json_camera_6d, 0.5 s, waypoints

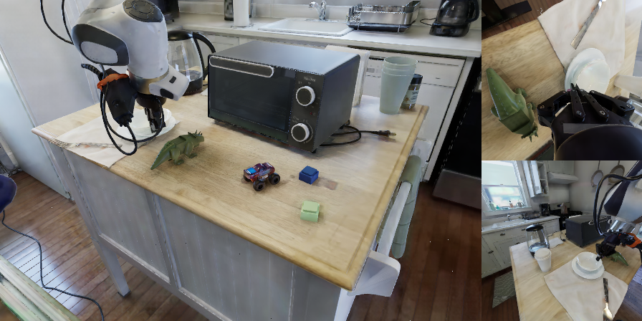R -240 -90 829, -18 55 82, -45 -78 43, 3. Camera 412, -4 -83 -55
{"arm": {"position": [-0.240, -0.090, 0.829], "rotation": [-0.874, 0.296, -0.386, -0.453, -0.784, 0.425], "gripper": 0.003}}

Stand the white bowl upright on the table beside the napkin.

{"arm": {"position": [-0.244, -0.111, 0.782], "rotation": [-0.874, 0.295, -0.385, -0.452, -0.784, 0.425], "gripper": 0.000}}
